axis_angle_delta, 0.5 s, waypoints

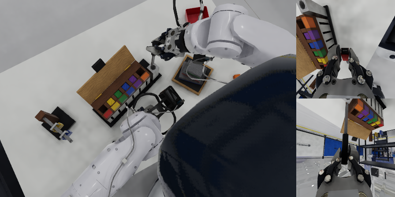R 497 -103 287, 49 43 -76, -70 71 -4, 18. L 351 5 146, 22 -25 -94, -97 -10 -20, 22. Camera 260 71 1023, 16 -10 -98, -54 -84 0

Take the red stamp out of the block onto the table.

right position: 0.0 0.0 0.0; rotation: -0.32 -0.47 0.82 0.3; gripper: 0.0
left position: -0.6 1.1 -7.7; rotation: 0.93 0.35 -0.07 25.8; gripper: 0.0
